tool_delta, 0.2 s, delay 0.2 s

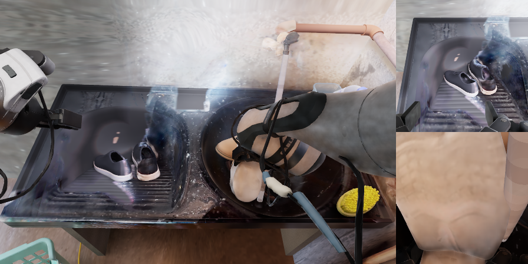R 173 714 408, -27 96 11, 95 29 -11, 85. L -297 435 347, 1 87 49, 100 0 -2, 89. Camera 707, 2 79 61, 100 -2 0

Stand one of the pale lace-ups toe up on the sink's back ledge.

R499497483499503502459
